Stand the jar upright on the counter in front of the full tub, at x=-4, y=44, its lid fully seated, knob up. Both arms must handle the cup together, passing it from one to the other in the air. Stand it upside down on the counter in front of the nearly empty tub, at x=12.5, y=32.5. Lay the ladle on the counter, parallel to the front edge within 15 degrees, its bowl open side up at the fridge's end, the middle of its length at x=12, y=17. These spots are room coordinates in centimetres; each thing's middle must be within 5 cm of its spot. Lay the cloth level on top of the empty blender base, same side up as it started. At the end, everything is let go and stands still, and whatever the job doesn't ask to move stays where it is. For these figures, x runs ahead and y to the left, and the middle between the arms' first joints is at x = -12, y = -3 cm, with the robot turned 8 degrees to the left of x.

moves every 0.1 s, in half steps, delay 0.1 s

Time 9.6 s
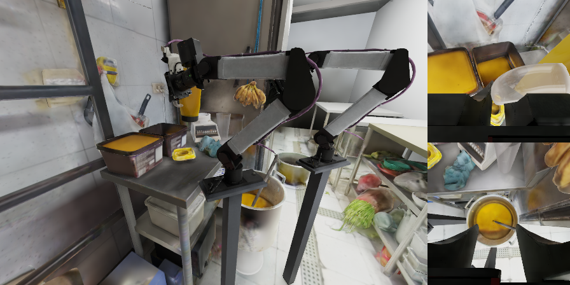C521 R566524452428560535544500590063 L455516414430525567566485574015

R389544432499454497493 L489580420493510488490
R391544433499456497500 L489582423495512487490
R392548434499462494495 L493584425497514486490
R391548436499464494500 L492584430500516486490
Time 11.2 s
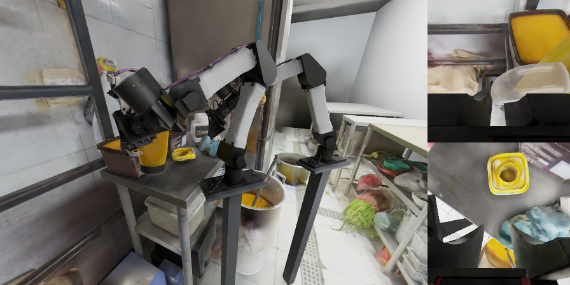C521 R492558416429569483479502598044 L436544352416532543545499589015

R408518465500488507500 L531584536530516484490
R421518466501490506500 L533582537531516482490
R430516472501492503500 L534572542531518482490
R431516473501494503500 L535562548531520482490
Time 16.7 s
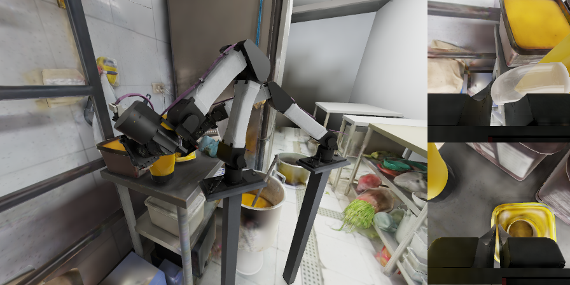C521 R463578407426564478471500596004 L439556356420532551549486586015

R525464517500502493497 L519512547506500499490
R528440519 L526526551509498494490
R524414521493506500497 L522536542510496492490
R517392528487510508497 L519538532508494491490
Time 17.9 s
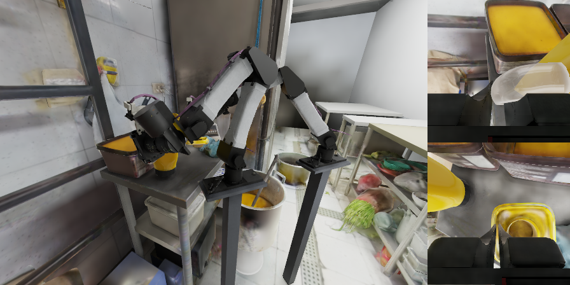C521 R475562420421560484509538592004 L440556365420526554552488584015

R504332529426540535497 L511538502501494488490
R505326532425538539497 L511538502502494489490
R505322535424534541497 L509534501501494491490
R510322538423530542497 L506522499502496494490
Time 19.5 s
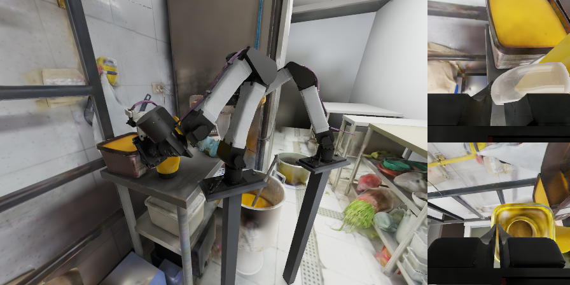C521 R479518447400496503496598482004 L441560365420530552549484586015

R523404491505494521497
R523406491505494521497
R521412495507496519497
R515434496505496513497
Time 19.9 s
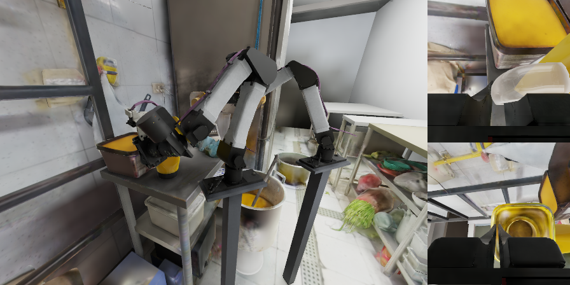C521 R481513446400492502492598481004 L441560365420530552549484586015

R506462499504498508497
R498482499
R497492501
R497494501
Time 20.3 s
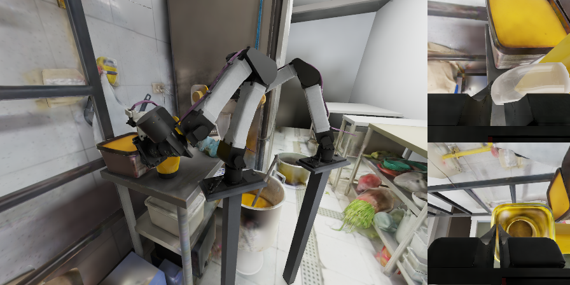C521 R482506446401488500488598483004 L441560365420529552549484586015

hold
hold
R497504501
R497504501
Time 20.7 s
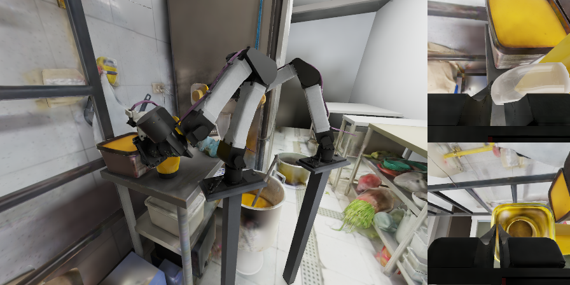C521 R482505446401487500487598483004 L442560365420529552549484585015

R497504501
R497504501
R497506501
R497506501
R497506501 L500498500494502501514
R498506499 L501496503491502503500
R498506499 L500496500487502505512
R499506502 L497502491478498507500
R499506502 L496510488479496503500
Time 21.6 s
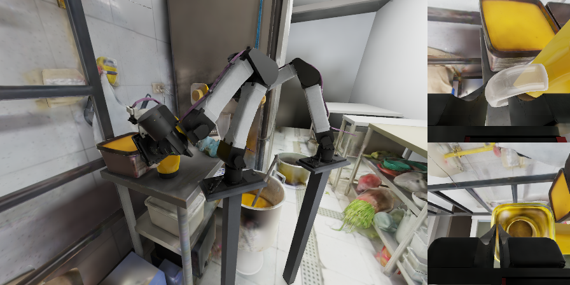C521 R482505446401487500487598483004 L442558367421526555553483583028

R497506501 L495512487479496503500
R498506499 L493514486479496503500
R499506502 L491516484479496503500
R499506502 L491516484479496503500
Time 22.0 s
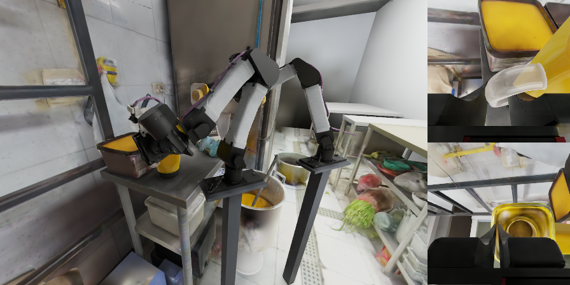C521 R482505446401487500487598483004 L443557368421526556553483583029

R499506502 L491516484479496503500
R499506502 L499514480482496502500
R498506499 L507510478484494502500
R497506501 L517504475486496503500
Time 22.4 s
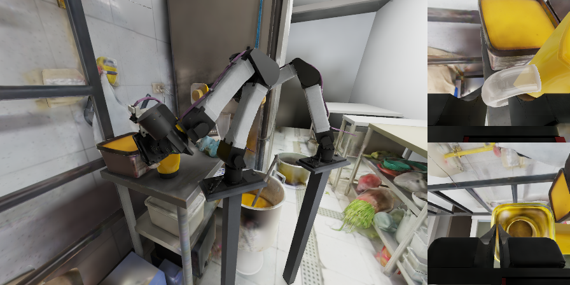C521 R482505446401487500487598483004 L443558367421528555553486583029

R499506502 L525502471488496504500
R499504502 L530498467488498504500
R498506499 L533496462487498505500
R500504500 L537490455484500506500
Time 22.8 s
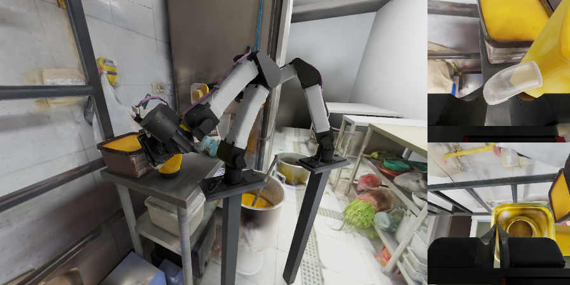C521 R482505446401487500487598483004 L448558366422531555553483583029

R499506502 L540486448479502505500
R500504500 L534468439475500512500
R498504499 L525454427470496519500
R500504500 L509430429477490520509
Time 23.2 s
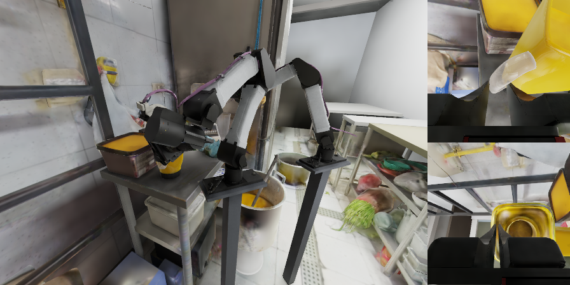C521 R482505446401487500487598483004 L457553361423532555550477583029

R499504502 L500414435484484520509
R500504500 L489400463501488513513
R500504500 L487394491517494504509
L482396531533506491512
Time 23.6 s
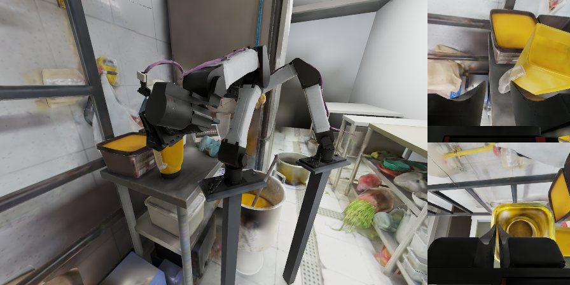C521 R482505446401487500487598483004 L456536354417524551548483586042

L480406559544516481508
L482424584551526467510
L485438594556532456507
L487454598551534445510
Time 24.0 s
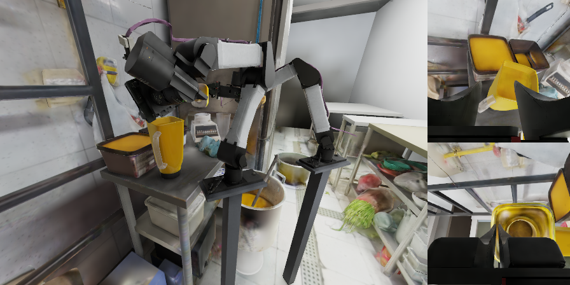C521 R482505446401487500487598483004 L453518367428515567559464572056

L491464600547536440506
L497474601539534435508
L502482600534534431505
L504490597525532427508
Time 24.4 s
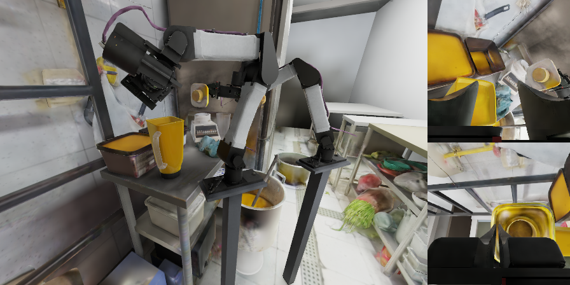C521 R482505446401487500487598483004 L454509387453512588561432541067

L507496594520530424506
L511506592510528420507
L514514589504526418500
L517524586495520417500
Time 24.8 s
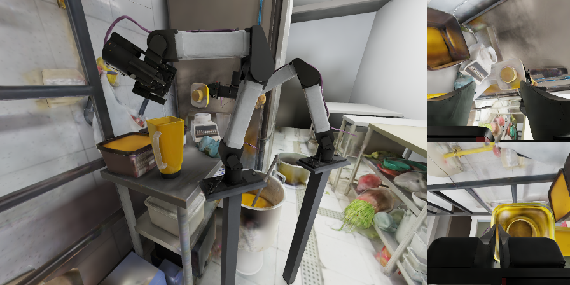C521 R482505446401487500487598483004 L458505406482511598538409517076

L517532582488516417500
L517542572478510418500
L512552564473506419500
L504556551469500431500
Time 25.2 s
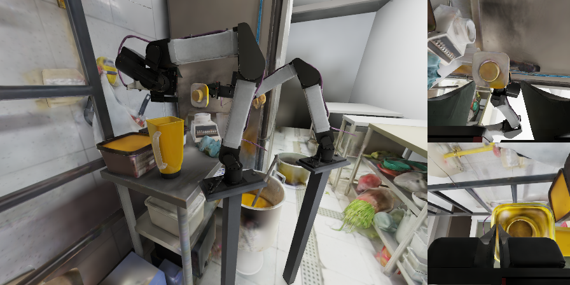C521 R482505446401487500487598483004 L466505421506514599500401514077

L502556540468496440500
L493550522474492460500
L483548508477490477500
L478548500482490488500
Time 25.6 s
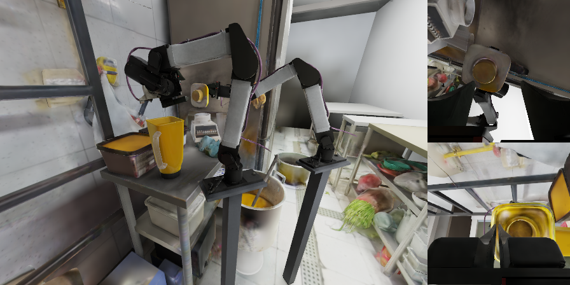C521 R482505446401487500487598483004 L470507427515518597475406522077

L478546500483490493500
L479544498483492496500
L479544498484492499500
L482540498486492500500
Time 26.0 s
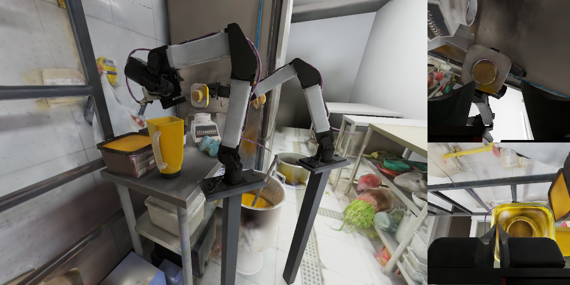C521 R482506446401487500487598483004 L469509428515520597470408524077

L489530498491494503500
L495520497495496504500
L497508498
hold
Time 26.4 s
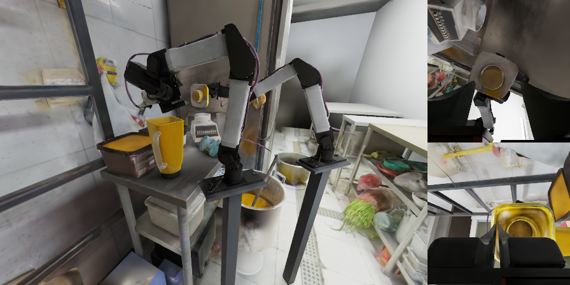C521 R482506446401487500487598483004 L468513428512525596469409528077

hold
hold
hold
L501496498
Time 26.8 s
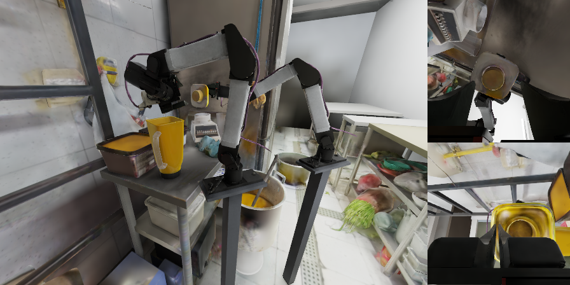C521 R482506446401487500487598483004 L467513428512526596470409528077

L503496499
hold
L503496499
L503496499
L503496499
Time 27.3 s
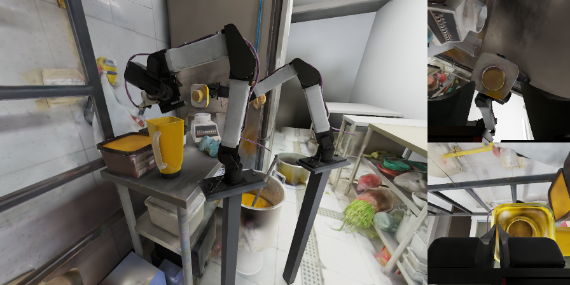C521 R482506446401487500487598483004 L467513428512526596470409528077

L512500503
L522502507
L535504516499496497500
L542506524497496493500
L546508529495494487500
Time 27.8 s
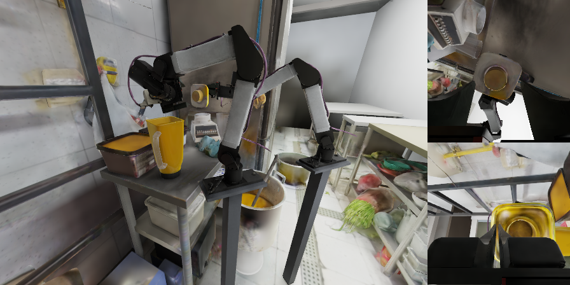C521 R482506446401487500487598483004 L470514429510524597477406526077

L539512529492492483500
L529514529492492483500
L521512529492492483500
L515510527493494486500
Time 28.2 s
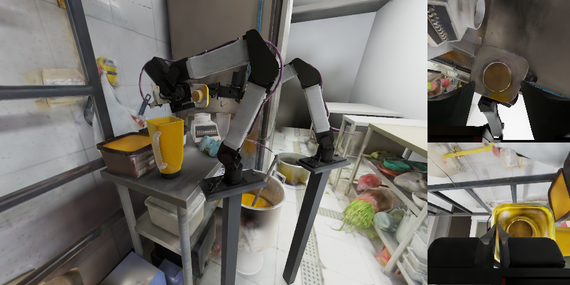C521 R482506446401487500487598483004 L478514433509523597477406525077

L512508525492494487500
L503508517492494490500
L498508511496494492500
L496508507496496495460
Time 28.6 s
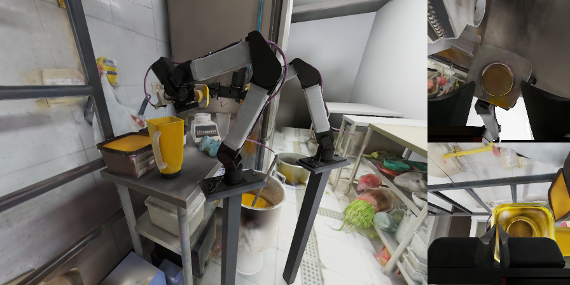C521 R482506446401487500487598483004 L480515436509524597473407526077

L498506506496496495460
L498504506495498497460
L498504506495498497460
L498504506495498497460
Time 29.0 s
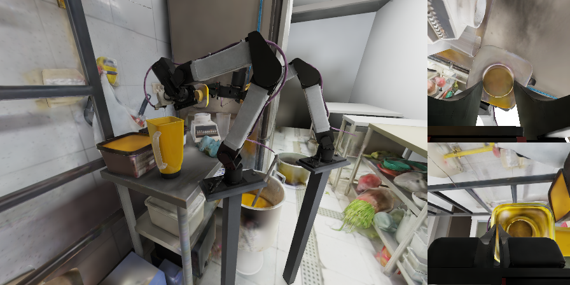C521 R482506446401487500487598483004 L480515436509525597472408526051

L497502505497498498460
L498502503
L496500502
L496500502
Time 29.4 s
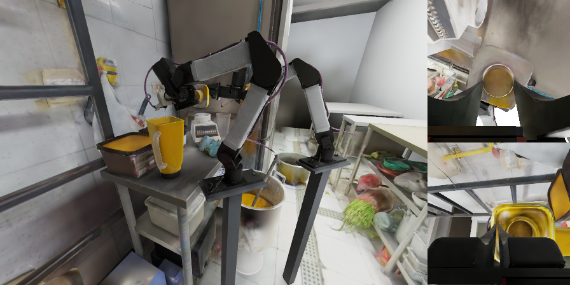C521 R482506446401488501488598482004 L480515436509526596471408527051

R498496499 L496500502
R498496499 L496500502
R498496499 L496500502
R498496499
R499496497
R499496497
R499496497
R499496497
R498496499
R499496497
R499496497502500501527
R498496499502500501527
R498496499499500502520
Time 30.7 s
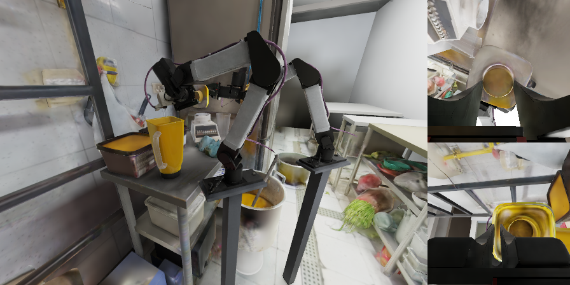C521 R482506447401487501487598484019 L479516437508527596470409528051

L507492497503504502490
L508490496505504503490
L508490496505504503490
L509490497505504503490
L502490489505506503490
L495490479503504502490
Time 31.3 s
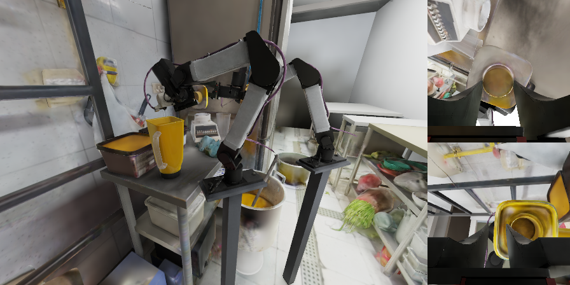C521 R482506446401487501487598485029 L479517437507528596468409529051

L484490467500500510490
L471494461498498518490
R502520508513506499505 L468496454491492535490
R506534516528510502505 L466496450485488550490
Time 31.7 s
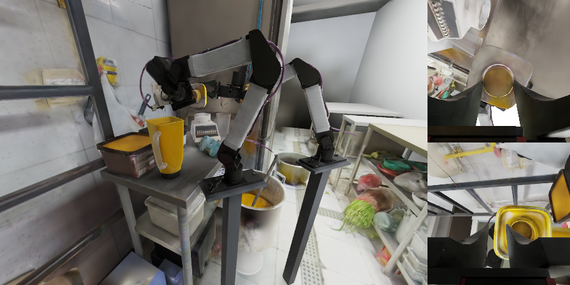C521 R482505446401486501486598484030 L477515431506529595468410529051

R515564524546520500512 L468492444475484570490
R523600535556530492509 L468488440467480581490
R538632540562540484515 L468484433457482589490
R552638547567546480510 L467488427449482586490
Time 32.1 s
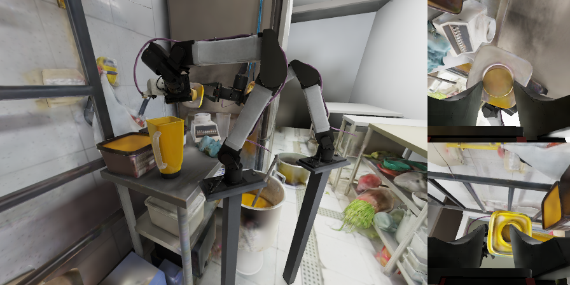C521 R485510446402481503481598505044 L474512423488539591490408538051

R572634551567548473515 L463492422442484582490
R586618551568550471510 L463494415437484578490
R600594548571546470514 L463498405429488573490
R606576547571542470509 L465502399424490567490
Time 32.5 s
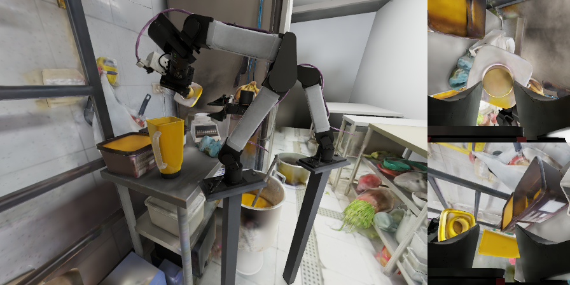C521 R494534450402492516498594535063 L472507412465551579520422559051

R607574553571538466513 L463512391417494555490
R609582557570536460508 L464522382411496546490
R604584563571532456511 L465534380408502532490
R601580568575528454507 L466546378407504519490
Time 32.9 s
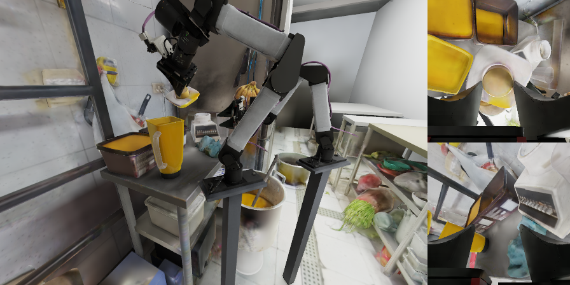C521 R509548456405502530521577561078 L470507398449565557535455582051

R593570577577520453507 L468550389415506508490
R587564583577516451500 L475546398424506502490
R575558589577510451500 L480530426446504502490
R567562586574504448500 L486516449464500503490
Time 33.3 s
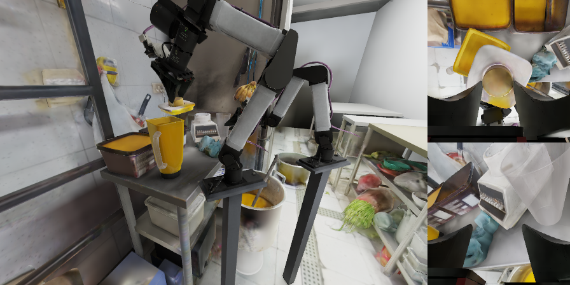C521 R521558468409509541541545579085 L467514385450580532540488591051

R557566577564498452500 L491506467479498503490
R543558568556494456500 L492504476484498502490
R527532542539494471500 L493504481489498502490
R514514522524494482500 L494504484490498500490
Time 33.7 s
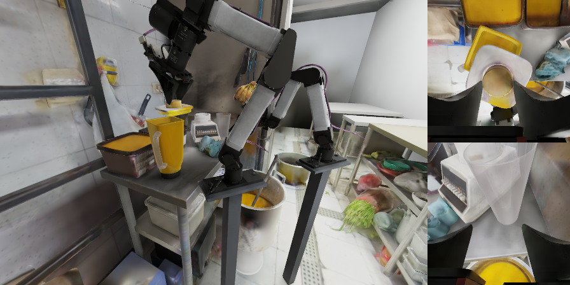C521 R529566480413515546548511587085 L466515382449582526541496591051

R510508507514496490500 L495504487493498500490
R511508505507498493500 L497504491
R511510505504500493500 L499502494
R511510505503500495500
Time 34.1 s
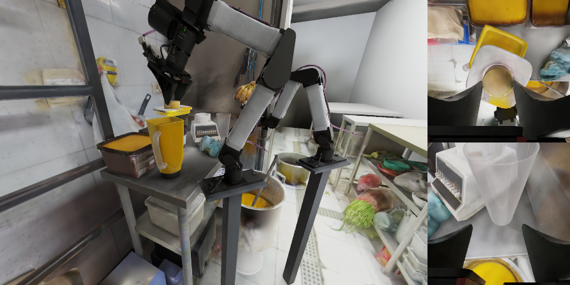C521 R529567481412515545546503589085 L466515380449583523540500592051

R509510504
R509508501
R506508499
R505508496
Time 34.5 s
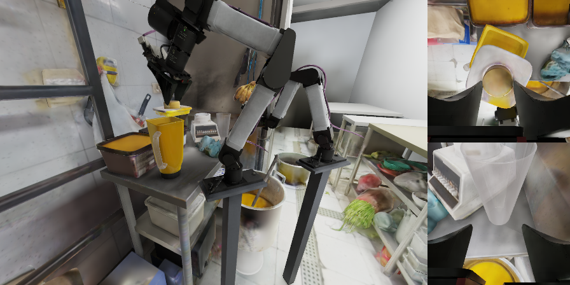C521 R530567482412515546546500589085 L466515380448583522540500592051

R505506496
R505506496
R505506496
R502506497
R502504497
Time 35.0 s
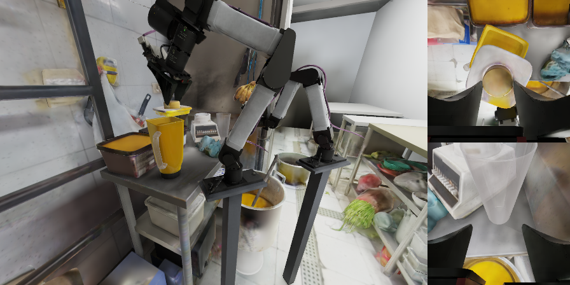C521 R530567482412516545546500589085 L466515380448583522540500592051

hold
hold
hold
hold
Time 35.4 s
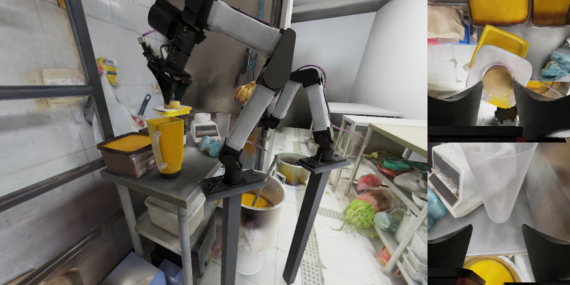C521 R530568482412517545546501589085 L466515380448583522540500592051

R488500507500504500500 L491504506
R477504513500508500500 L482506509
R463504523500514500500 L468510515
R447496532501516503500 L459514518501498498490
R438486538504514505500 L461518519
R440482542503514507500 L466520515
